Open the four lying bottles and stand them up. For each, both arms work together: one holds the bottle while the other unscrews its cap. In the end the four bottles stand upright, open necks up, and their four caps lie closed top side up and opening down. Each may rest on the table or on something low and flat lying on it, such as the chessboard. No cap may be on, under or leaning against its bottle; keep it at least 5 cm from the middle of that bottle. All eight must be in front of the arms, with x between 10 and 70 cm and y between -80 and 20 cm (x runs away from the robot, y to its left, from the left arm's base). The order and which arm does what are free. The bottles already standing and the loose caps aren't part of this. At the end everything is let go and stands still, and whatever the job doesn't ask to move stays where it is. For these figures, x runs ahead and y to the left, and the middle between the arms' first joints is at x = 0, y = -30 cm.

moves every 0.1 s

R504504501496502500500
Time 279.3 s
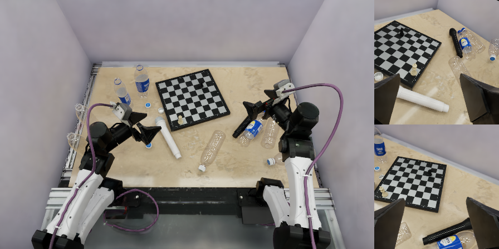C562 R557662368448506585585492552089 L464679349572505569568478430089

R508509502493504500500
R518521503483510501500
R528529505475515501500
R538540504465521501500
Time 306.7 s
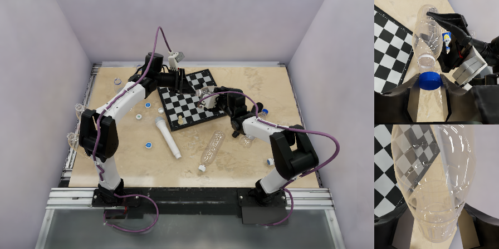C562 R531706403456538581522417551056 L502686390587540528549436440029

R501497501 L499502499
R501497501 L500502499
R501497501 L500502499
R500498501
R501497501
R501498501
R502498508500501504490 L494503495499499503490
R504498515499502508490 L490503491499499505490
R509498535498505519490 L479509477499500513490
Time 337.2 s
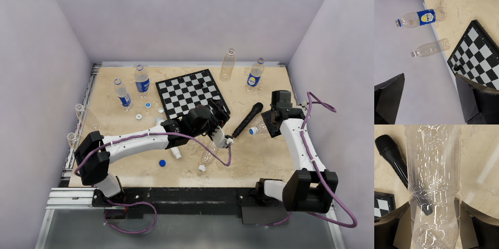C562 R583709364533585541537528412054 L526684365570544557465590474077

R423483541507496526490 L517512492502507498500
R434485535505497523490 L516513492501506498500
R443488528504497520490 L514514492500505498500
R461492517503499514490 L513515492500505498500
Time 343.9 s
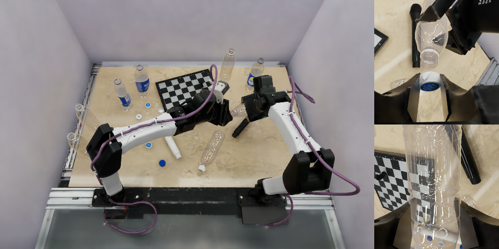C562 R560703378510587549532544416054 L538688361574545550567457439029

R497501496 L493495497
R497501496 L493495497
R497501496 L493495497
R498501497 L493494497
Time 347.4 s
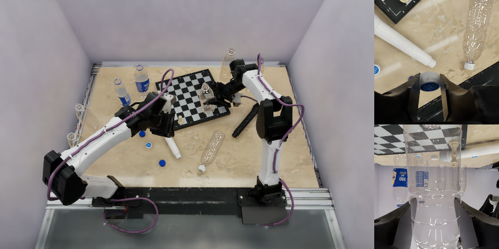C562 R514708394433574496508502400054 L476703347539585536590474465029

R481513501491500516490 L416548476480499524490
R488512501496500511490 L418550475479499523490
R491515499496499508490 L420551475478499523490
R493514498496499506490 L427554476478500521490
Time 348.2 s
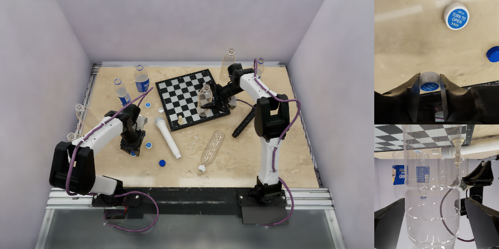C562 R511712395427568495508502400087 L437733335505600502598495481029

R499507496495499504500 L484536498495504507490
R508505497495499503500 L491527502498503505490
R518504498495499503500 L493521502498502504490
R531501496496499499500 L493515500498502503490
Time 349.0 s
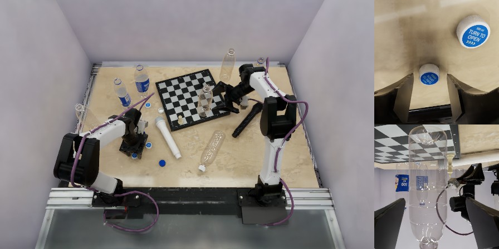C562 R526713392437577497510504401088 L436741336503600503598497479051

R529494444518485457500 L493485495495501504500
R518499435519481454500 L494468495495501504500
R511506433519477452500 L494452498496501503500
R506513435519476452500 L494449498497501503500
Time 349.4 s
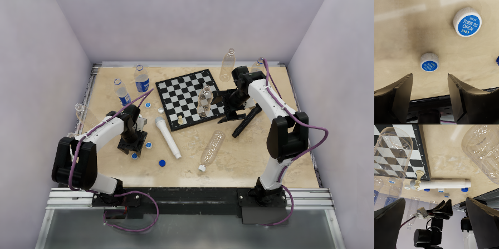C562 R527709372471596507534517407088 L436732337503600503598497479053

R506515440520475452500 L493454493496501503500
R506515445522475453500 L492471487493501504500
R506512451524475454500 L492482486492501504500
R508513458527476456500 L493490490492501504500
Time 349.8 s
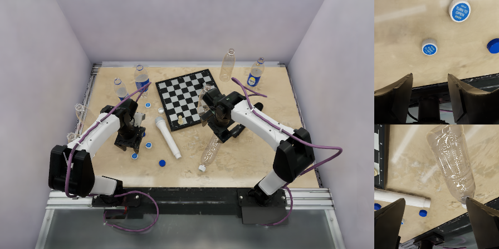C562 R522712351505597524569514429088 L436724336503600503598497479053

R511514465528477458500 L494493494494501504500
R515513477527481463500 L495494497496501503500
R515508489526484468500 L495495498496501503500
R516503501522491477500 L495495499497501503500
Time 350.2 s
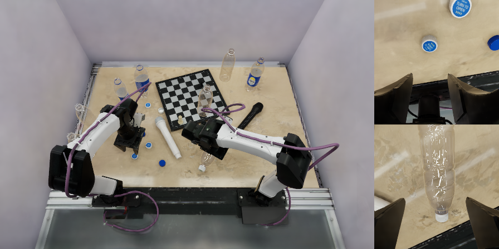C562 R521716339523584549587505451088 L436723335503600502598497479053

R516502506517495482500 L495495499497501503500
R516502509511499487500 L495495499497501503500
R514502508507500490500 L495495499497501503500
R512502506505501491500 L495495500497501503500
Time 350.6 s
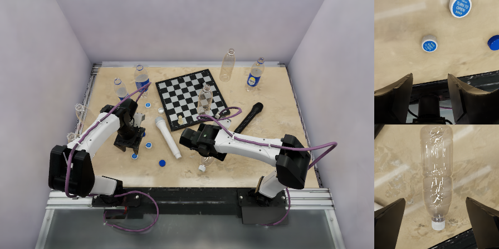C562 R522716340526578557589504454088 L436723335503600501598497479053

R511503505504501492500 L495495500497501503500
R511504504503500492500 L495495500497501503500
R510504503503500492500 L495495500497501503500
R510504503503500492500 L495495500497501503500
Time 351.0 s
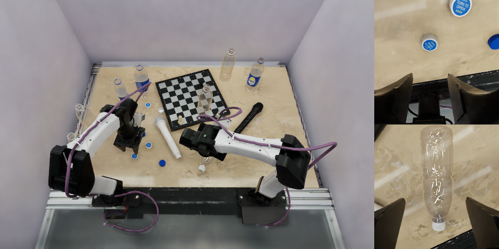C562 R523716340526578557589504454088 L435722335502600501598498479053

R510504503503500492500 L496497500497501503500
R510504503503500492500 L496500498497501502500
R510504503503500492500 L497502497497501501500
R510504502502500492500 L498501498
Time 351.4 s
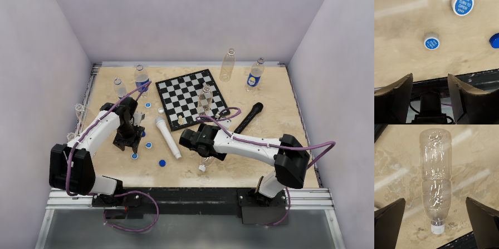C562 R524716341529576558589502454088 L435722335501600500598499478053

R507503501501500494500 L499501499
R505501501501500497500
R503499500
R502499500
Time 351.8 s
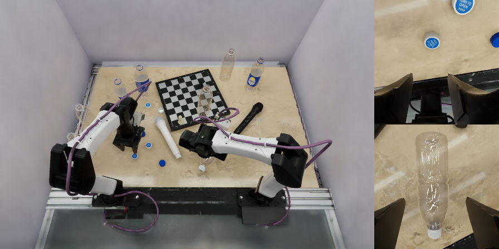C562 R525717341531574559589499454088 L434722335501600499598499478053

hold
hold
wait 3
R500504500
R499508500
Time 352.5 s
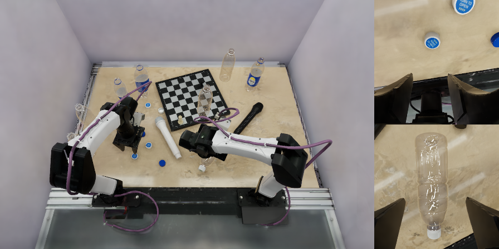C562 R525717341532574559589499454088 L434722335501600499598499478053

R496520501
R492530502500499501500
R490538504
R488542504501498503500
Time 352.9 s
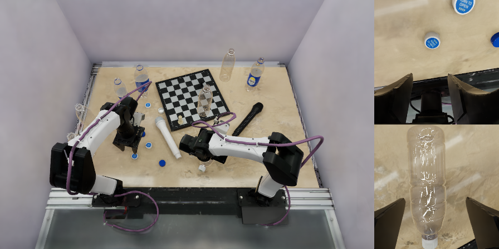C562 R526726340535574558589495454088 L434722335501600499598499478053

R488539505501498504500
R487536505502499505500
R487529506502499505500
R488524505502499505500
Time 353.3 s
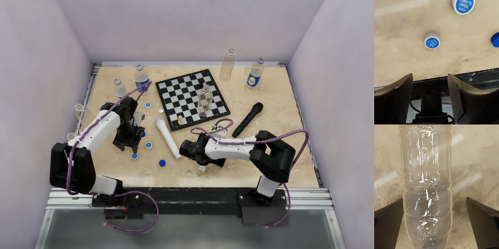C562 R526737340534574558589495454088 L434722335501600499598499478053

R489516505502499504460
R491510504501499504460
R492505504501499503460
R493504503501499503460 L501500500501501500500
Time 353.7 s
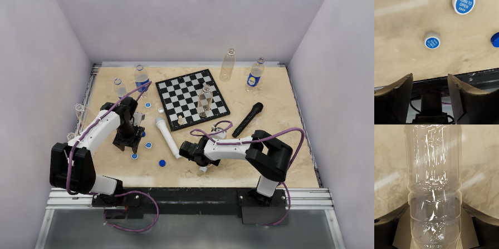C562 R525739341533573559589497454055 L434722335501600499598499478053

R494500502500499503460 L508496504504506500500
R494495502500499503460 L516493507507512500500
R495482503499500504490 L532485514514523500500
R496468505499501505490 L545478518520532500500
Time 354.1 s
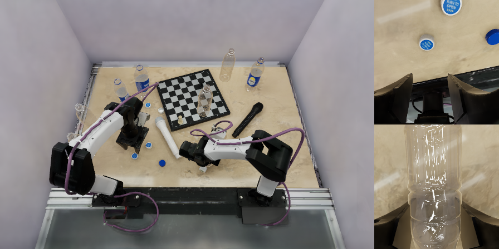C562 R525738341533573559589497454055 L440720336500600502594500465053

R504450514498507511490 L556471524526539499500
R510438522498512517490 L561467528530542498500
R528438534497520524490 L565465531533543498500
R540445540495523528490 L567465532534543498500
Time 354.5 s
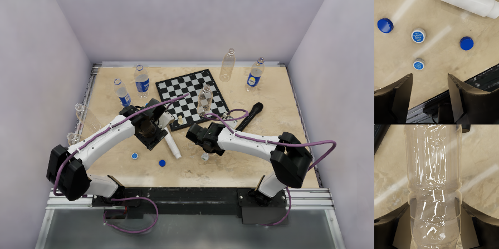C562 R531722350531577556580511441055 L458713341508597524569512429053

R546455544495524530490 L570463532535543498500
R545460547497522532490 L573460534537543498500
R539463549501518533490 L577458534538543498525
R534463551504516534490 L579458534539543498525
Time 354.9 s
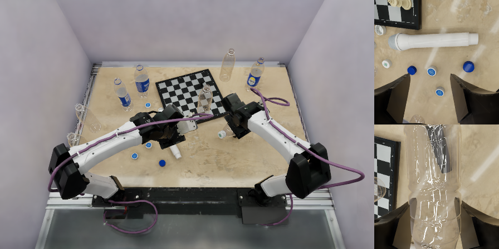C562 R550713362529585544554523419055 L475705346522588542537532413060

R523464547508511531490 L582458533539543499518
R514464543511507528490 L584456531540543498500
R500472532510500521490 L588455529542543498500
R492477524509496515490 L590454527543543497500
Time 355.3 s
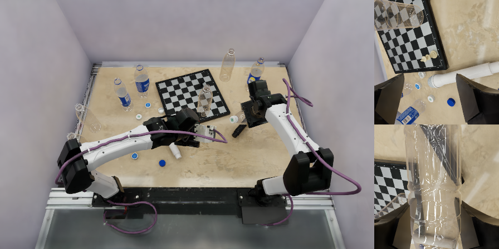C562 R561707372517589541531535412055 L499698354543573554493562422078

R487480519508495511490 L590457525544542497500
R488482518508495508490 L589458522543541496500
R489483517508496507490 L579461516539536494500
R490484517508496506490 L570463509534532493500
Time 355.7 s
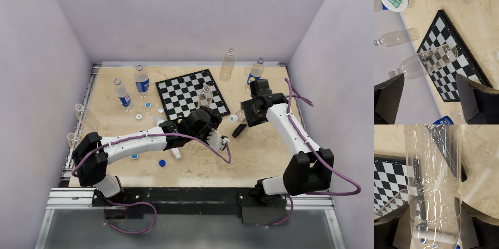C562 R560707372514590542531536412055 L519695362560558556465581453078

R491484517508496506490 L552464504526523491500
R491484517508496506490 L538468500519517491500
R491484517508496506490 L526471497513511491500
R491484517508496506490 L520475496508507491500
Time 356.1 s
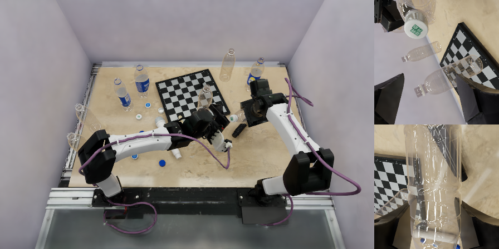C562 R560707372513590542532536412055 L526691364568549554460587472078

R492484517508496506490 L516480495506505492500
R493485515507497505490 L514482495504504492500
R495488512506498504490 L513483495504503492500
R496488512505498504490 L513484495503503492500
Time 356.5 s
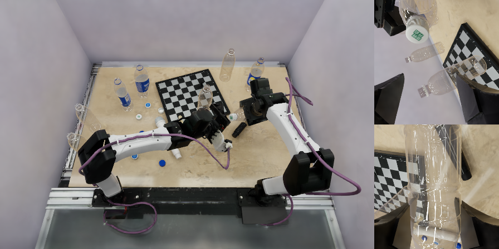C562 R559706373511589544532538413055 L527691364569548554460588474078

R496489511505498504490 L513484495503503492500
R496489511505498504490 L513485495503503493500
R496490511505498503490 L512485495503503493500
R497490511505499503490 L512485495503503492500
R497490511505499503490 L512485495503503492500
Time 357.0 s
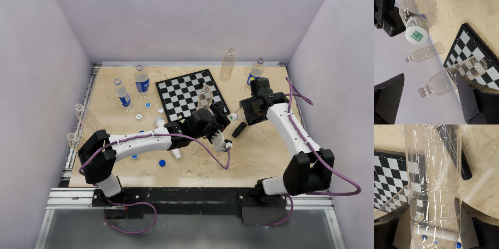C562 R559705374511589544532539414055 L527690364569548554460588474078

R497490511505499503490 L512485495502503492500
R497490511505499503490 L512486495502503493500
R497490511505499503490 L512486495502503493500
R497491510505499503490 L511486495502502493500
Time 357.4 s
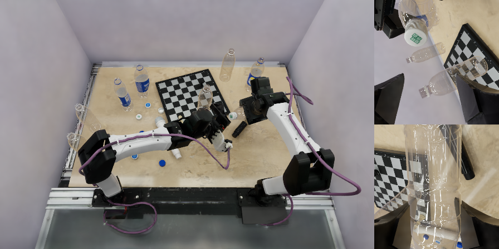C562 R558704375510588546532541415055 L527690364569548554460588474078

R497493507503499502490 L511486495502502493500
R498497504 L511486495502502493500
R498498502 L511486495502502493500
L511486495503502493500
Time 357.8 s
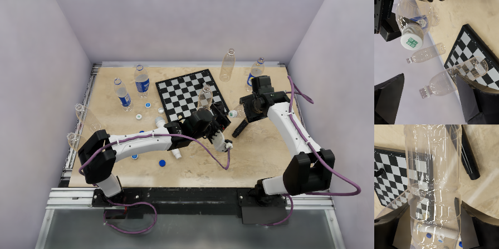C562 R558703376509587548532543415055 L528690364570547554460588474078

L510486496502502493500
L509487497502502494500
L508488498502502494500
L508488498502502494500
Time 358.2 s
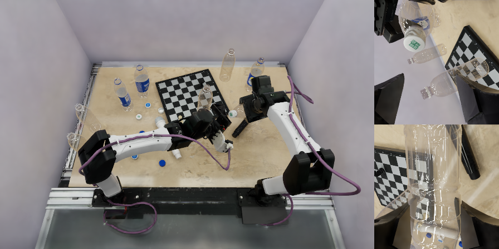C562 R558703376508588548532543415055 L528690363570547554461588475078

L508488498502501494500
L507489498502501494500
L507489498502501494500
R501500500 L511493496501502497500
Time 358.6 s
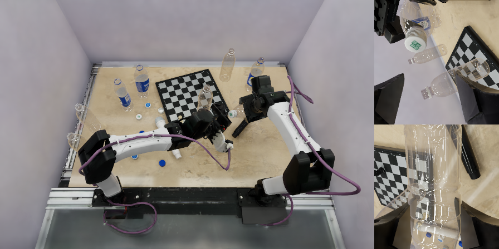C562 R558703376508588548532543416055 L529689363571546554461589475078

L515497494500503500500
L527496492501504499500
L536494490501505498500
L536497494501504497500
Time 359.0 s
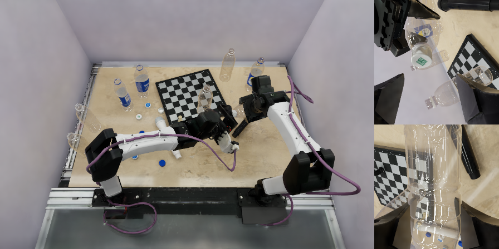C562 R558703376508588548532543416055 L536690362572547551460588476078

L532500500501503498500
L520500503
L513498503
L507495500501500497460
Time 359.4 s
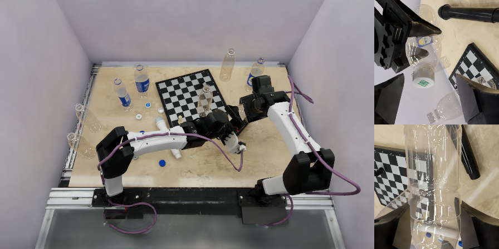C562 R558703376508588548532543416055 L542692363572548550458588477072

L505492500501500497460
L504492499501500497460
L504493499501500497460
L504495498500500498465
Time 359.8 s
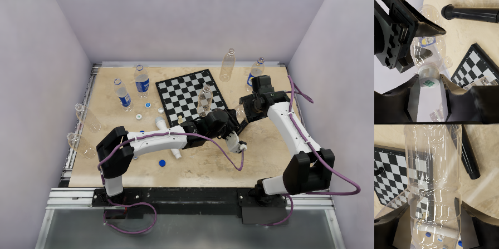C562 R558703376508588548532543416055 L542691363573546550459589478029

L503498498500500498472
L503498498500501498472
L503498498500501498472
L503498498
L502498498
L502498499
L502498498
L502497499482490487490
L502496499464479475490
L502495499447470464490
